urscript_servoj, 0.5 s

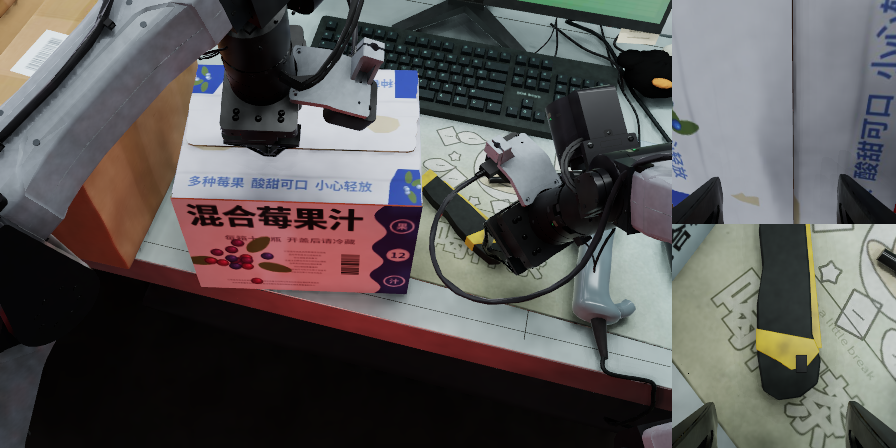R joints 8 80 43 -30 -11 -21, 295 -236 68, 36 24 -90, 53 -85 -1, 63. L joints -44 124 141 -94 -10 54, 336 27 238, 27 -2 -96, -96 11 -28, 56. Camera -121 -6 751, 54 -3 -84, -6 -100 0
servoj([0.1400, 1.3996, 0.7592, -0.5203, -0.1844, -0.3714]) # right
rq_move(91) # right
servoj([-0.7642, 2.1689, 2.4649, -1.6465, -0.1704, 0.9362]) # left
rq_move(110) # left

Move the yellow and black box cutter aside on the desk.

servoj([0.1932, 1.4922, 0.8230, -0.4540, -0.1225, -0.2459]) # right
rq_move(92) # right
servoj([-0.7577, 2.1689, 2.4649, -1.6404, -0.1600, 0.9433]) # left
rq_move(114) # left
